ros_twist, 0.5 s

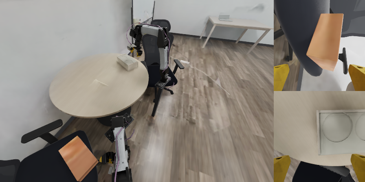R 374 -288 186, 14 21 -97, 97 -20 10, 93. L -5 525 -256, 59 78 -22, 13 17 98, 93. Camera -254 450 660, 42 -53 -74, -77 -64 2

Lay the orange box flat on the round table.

right_twist: {linear: {x: 0.000, y: 0.000, z: 0.000}, angular: {x: 0.00, y: 0.00, z: 0.00}}
right_gripper: {position: 0.094}
left_twist: {linear: {x: 0.000, y: 0.001, z: -0.009}, angular: {x: 0.00, y: 0.00, z: 0.00}}
left_gripper: {position: 0.094}
